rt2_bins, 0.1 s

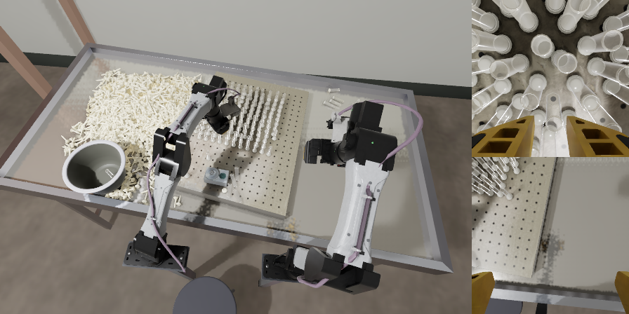R 272 -272 351, 45 0 -89, 1 -100 1, 94. L 506 69 118, 16 -19 -97, -76 -64 0, 23. Camera -103 -25 958, 49 2 -87, 8 -100 2

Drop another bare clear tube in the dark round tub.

0 128 128 128 128 128 128 0 128 128 128 128 127 128 194
